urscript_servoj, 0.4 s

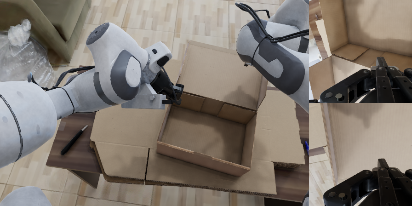R joints -110 -11 116 -116 16 134 7, 617 -200 283, 22 9 -97, 17 98 13, 0. L joints -50 -16 26 -141 -39 137 13, 429 26 289, 3 -58 -81, 20 80 -56, 0. Camera 59 49 966, 46 6 -89, 14 -99 0
servoj([-1.9160, -0.1854, 2.0266, -2.0322, 0.2871, 2.3305, 0.1222]) # right
rq_move(255) # right
servoj([-0.8694, -0.2830, 0.4625, -2.4657, -0.6760, 2.3947, 0.2298]) # left
rq_move(254) # left

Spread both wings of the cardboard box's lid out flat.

servoj([-1.8667, -0.0019, 1.9723, -2.1236, 0.1251, 2.2899, 0.1619]) # right
servoj([-0.8585, -0.1021, 0.4063, -2.2511, -0.4941, 2.4306, 0.0405]) # left
